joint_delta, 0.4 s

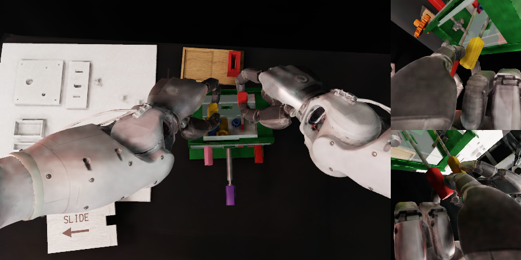R joints 120 -37 -45 103 -47 -22 -13, 489 -36 217, 3 56 -83, -100 3 -2, 14, tips -40 -86 194, -38 -106 194, -20 -78 101, 0 -78 92, 18 -85 81. L joints 128 -25 -55 105 -42 -25 -19, 477 11 194, 3 -46 -89, 100 6 1, 16, tips -45 85 193, -43 109 193, -20 76 99, 0 77 93, 18 84 83. Camera 248 51 965, 24 0 -97, 0 -100 0

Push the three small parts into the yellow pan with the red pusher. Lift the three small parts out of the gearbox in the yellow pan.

R473479513500512472537486t500500500i500501500 L510513485500518491512484t500500500i500499500
